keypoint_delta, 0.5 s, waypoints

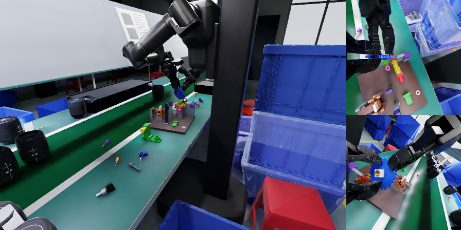R 64 346 1280, -47 45 -76, -43 63 64, 45. L 32 309 1263, 35 93 6, -63 28 -72, 8. Camera 533, 0 38 92, 100 0 0

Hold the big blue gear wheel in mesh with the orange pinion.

R520480534503498496499504502 L500500500505497506494502494
